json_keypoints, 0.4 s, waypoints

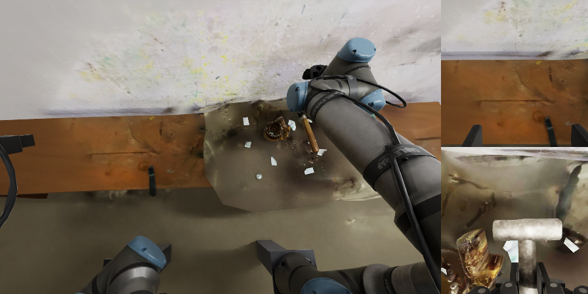R 598 -404 90, 0 0 -100, 11 -99 0, 20. L 375 355 423, 50 0 -87, 1 -100 0, 87. Camera 240 -38 736, 33 -2 -95, -4 -100 1
{"right": {"points": [598.0, -404.0, 209.6, 595.8, -384.6, 89.5, 600.4, -424.3, 89.6]}, "left": {"points": [315.2, 354.8, 527.0, 375.4, 301.6, 423.0, 374.7, 408.6, 423.0]}}

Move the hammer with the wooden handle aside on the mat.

{"right": {"points": [565.7, -575.6, 206.4, 564.0, -566.2, 86.4, 566.3, -586.3, 86.5]}, "left": {"points": [315.2, 354.8, 527.0, 375.4, 301.3, 423.0, 374.7, 408.9, 423.0]}}
